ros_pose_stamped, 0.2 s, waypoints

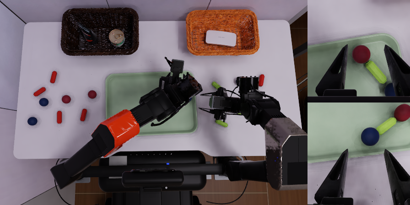R 265 -196 78, 21 79 -58, 98 -14 16, 49. L 370 -100 87, 70 -17 -69, -17 -98 6, 49. Camera 145 -2 874, 15 -1 -99, -2 -100 0
right_pose: {position: {x: 0.2650, y: -0.1965, z: 0.0778}, orientation: {x: -0.646, y: -0.610, z: -0.390, w: 0.244}}
right_gripper: {position: 0.0487}
left_pose: {position: {x: 0.3700, y: -0.1000, z: 0.0873}, orientation: {x: 0.917, y: -0.067, z: 0.388, w: 0.062}}
left_gripper: {position: 0.0495}

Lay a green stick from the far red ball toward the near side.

right_pose: {position: {x: 0.2250, y: -0.2408, z: 0.0875}, orientation: {x: -0.726, y: -0.588, z: -0.337, w: 0.117}}
right_gripper: {position: 0.0499}
left_pose: {position: {x: 0.3700, y: -0.1000, z: 0.0873}, orientation: {x: 0.917, y: -0.066, z: 0.388, w: 0.061}}
left_gripper: {position: 0.0500}
